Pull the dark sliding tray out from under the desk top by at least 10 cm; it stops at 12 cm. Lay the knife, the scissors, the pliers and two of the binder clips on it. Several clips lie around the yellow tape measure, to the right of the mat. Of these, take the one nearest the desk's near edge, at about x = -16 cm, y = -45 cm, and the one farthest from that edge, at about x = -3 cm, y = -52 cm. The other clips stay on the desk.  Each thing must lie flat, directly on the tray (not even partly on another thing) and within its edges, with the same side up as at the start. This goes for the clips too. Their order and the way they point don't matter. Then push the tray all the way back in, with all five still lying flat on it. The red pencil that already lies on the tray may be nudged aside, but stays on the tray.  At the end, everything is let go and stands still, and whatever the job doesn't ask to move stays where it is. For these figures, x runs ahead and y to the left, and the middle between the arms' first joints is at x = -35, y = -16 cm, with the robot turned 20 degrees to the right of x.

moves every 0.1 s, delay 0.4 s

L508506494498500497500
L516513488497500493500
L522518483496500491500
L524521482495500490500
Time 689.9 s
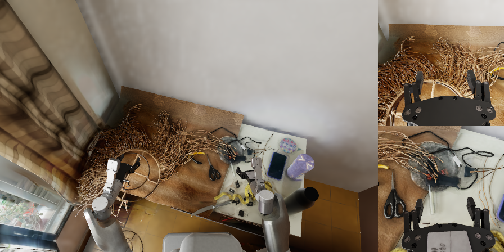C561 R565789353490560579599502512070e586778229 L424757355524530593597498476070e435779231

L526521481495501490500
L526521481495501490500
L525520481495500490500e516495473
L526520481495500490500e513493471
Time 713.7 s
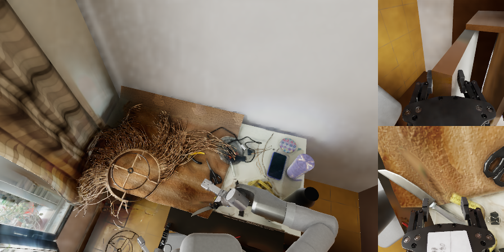C561 R524814322471593523561500579051e615738277 L462864292526542587512409540039e438767196

R500497537501516500500
R499497523501510500500
R499497520501509500500
R499498520500509501500
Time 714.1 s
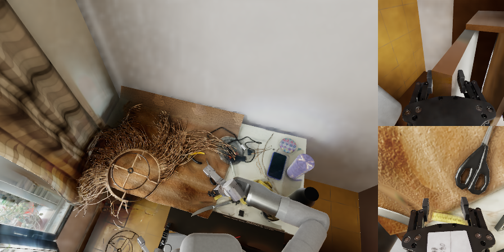C561 R525814336477593529579500561051e610740281 L462864292526542587512409540039e438767196

R499497521500509501500
R499497518501507501500
R498497511501504501500
R499498509500504500500
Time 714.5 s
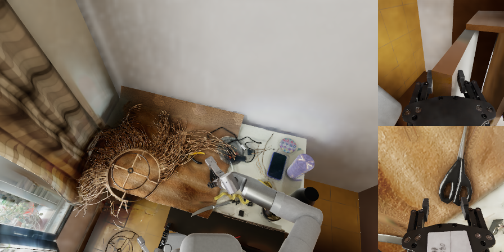C561 R526814345482593532587500549051e605741284 L462864292526542587512409540039e438767196

R499498509500504500500
R499497510501504501500
R500497509501504501500
R499497509500504500500
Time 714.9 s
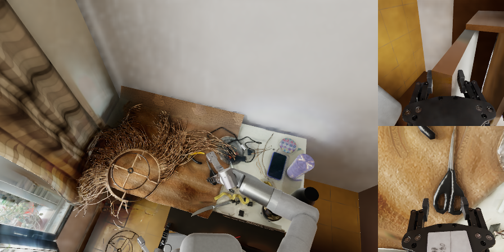C561 R526814349485593533591500542051e603742286 L462864292526542587512409540039e438767196

R499498508500503500500
R498497507
R499497504
R499497503
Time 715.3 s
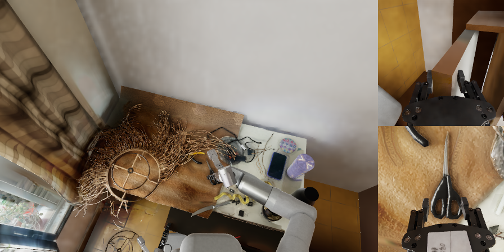C561 R526814352487593534593500537051e601742287 L462864292526542587512409540039e438767196

R499497502
R499497502
R499497502
R500498502
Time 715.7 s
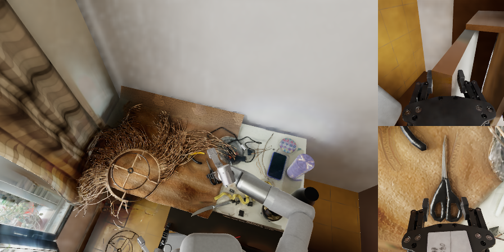C561 R526814354487593535593500536051e600742288 L462864292526542587512409540039e438767196

R500499501
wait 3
R499508503500501500500
R497516506
R496524506
R496526505
R498521504
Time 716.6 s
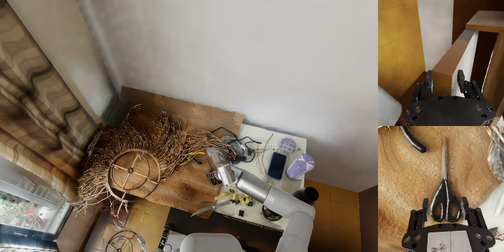C561 R526814355487592536593500536051e599743288 L462864292526542587512409540039e438767196

R499516502
R499511501
R499508499
R499505499499500500460
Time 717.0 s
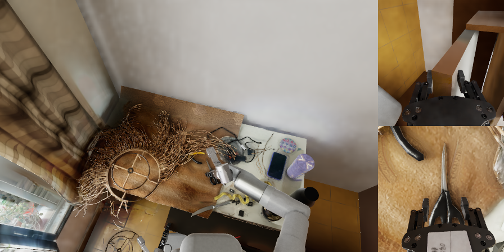C561 R525822358487593536594500535051e596745289 L462864292526542587512409540039e438767196

R500503498499500500460
R500503498500500500460
R499502497500500500472
R499502497500500500472
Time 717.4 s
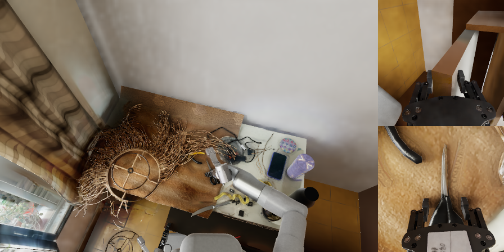C561 R525824359487593535594500535040e595745290 L462864292526542587512409540039e438767196

R500502498499500500472
R501496495
R502490493
R504484494
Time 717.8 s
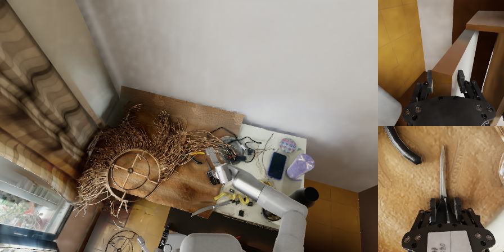C561 R524825359487592536594500535029e595746289 L462864292526542587512409540039e438767196

R507481497
R505486500
R504493503e503502497
R503497503e501503498
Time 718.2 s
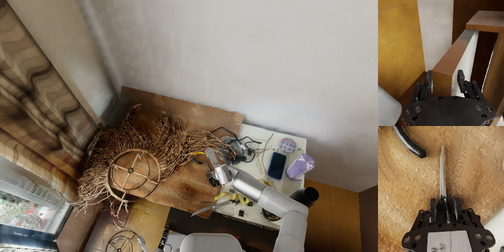C561 R524822356486593534594501535029e596745289 L462864292526542587512409540039e438767196

R502498502
R502498502
R502498502
R502498502
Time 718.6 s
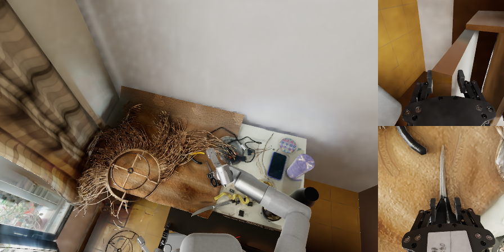C561 R525819355486593534594501535029e598745288 L462864292526542587512409540039e438767196

R502499502
R501499502
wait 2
R502500489501494500490
R502500478501489500490
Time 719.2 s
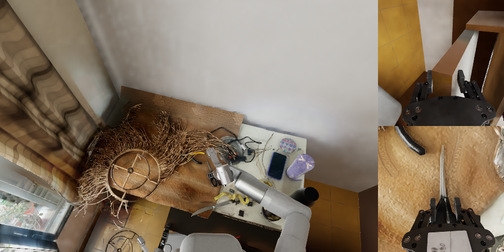C561 R525819356486593535594501535029e599745287 L462864292526542587512409540039e438767196

R503502466499485499490
R503502462499484499490
R504502461499483500490
R504502460499483500490
R505502461499483499490
R504502461499483500490
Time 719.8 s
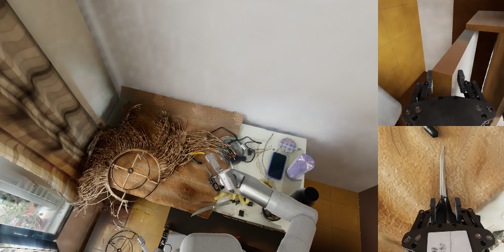C561 R526818346481592533585500552029e605743284 L462864292526542587512409540039e438767196

R504501462499484500490
R504500462499484499490
R503500462500483500490
R504500462500483500490
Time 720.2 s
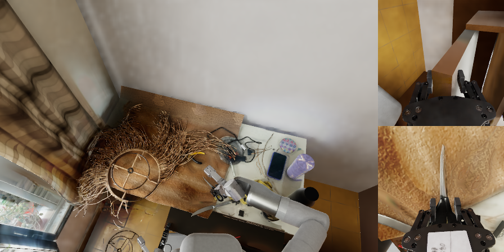C561 R526818331473592527570500571029e612739279 L462864292526542587512409540039e438767196

R505500462499483499490e512482495
R504500462499483500490e510482496
R504501464500483500490
R504502462500484500490
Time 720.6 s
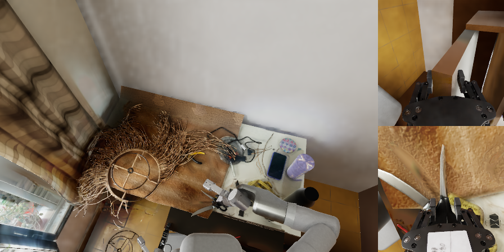C561 R527818316468593520551500586029e618734275 L462864292526542587512409540039e438767196

R502505462499483500490
R502508462499483499490
R501515466499484499490
R499520467499484500490
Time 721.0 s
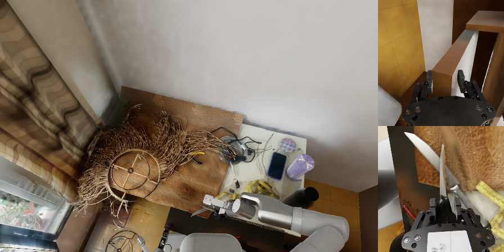C561 R527818301464592512529499596029e621729273 L462864292526542587512409540039e438767196

R497527475499486500490
R495531482499489500490
R493535490499493500490
R492537494498495499490
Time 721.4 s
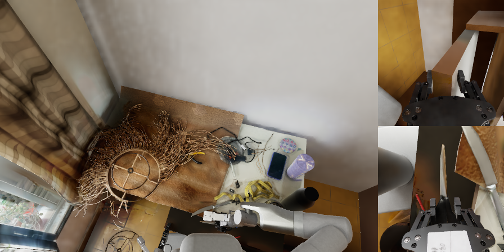C561 R527824288463593503506499600029e621728273 L462864292526542587512409540039e438767196

R492537497499495499490
R492535498499496500490e483523506
R495523496e490516501
R495519496499499500490
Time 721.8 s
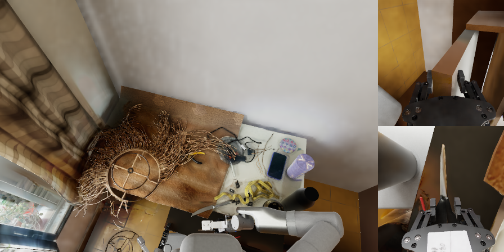C561 R525836285463593499495499600029e617733277 L462864292526542587512409540039e438767196

R494520498
R495521498500498500490
R496516496
R497512496
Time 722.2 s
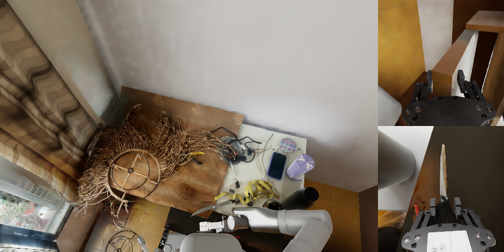C561 R523847286463593497492500600029e612739279 L462864292526542587512409540039e438767196

R497511496
R497510497
R497509496
R497508497
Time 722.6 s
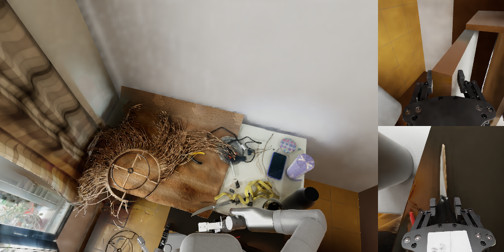C561 R522853286463593497491499600029e609742280 L462864292526542587512409540039e438767196

R497508496
R497508497
R497505496
R498503496
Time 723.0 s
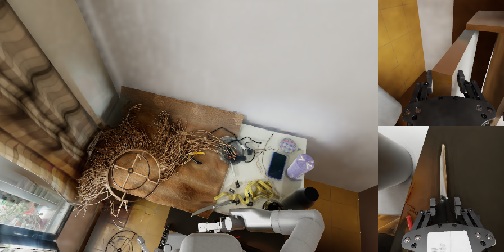C561 R522856286463593497491499600029e608744280 L462864292526542587512409540039e438767196

R498501496
R498501497
R497501497
R497501497
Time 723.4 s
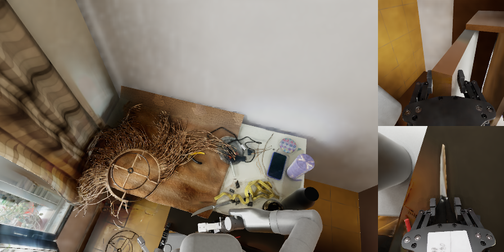C561 R522858286463593497491499600029e607745280 L462864292526542587512409540039e438767196

R498500497
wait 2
R500500499499499500520
R500500499499499500520
R500500501500500500517
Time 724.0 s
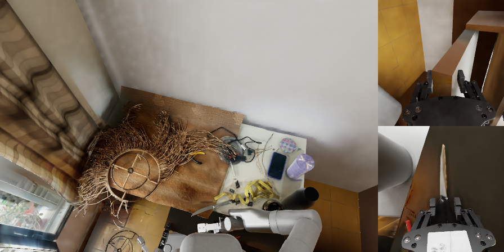C561 R521858286463593497490500600029e606745281 L462864292526542587512409540039e438767196

R501501503501501500505
R501501502
hold
hold
R501488497
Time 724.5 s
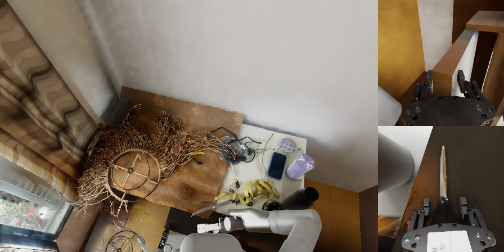C561 R521858285462593496490500599047e606745281 L462864292526542587512409540039e438767196

R500476495
R497466495
R497463497
R497462497500501501508
R497462497500501502508
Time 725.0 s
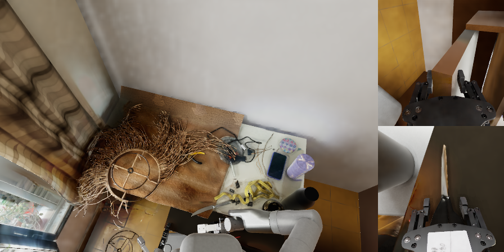C561 R521854283463593496490501599048e608743280 L462864292526542587512409540039e438767196

R497462497501501502510
R498462496501502501505
R496462500501502502507e513490490
R495462504501502502505e512490491
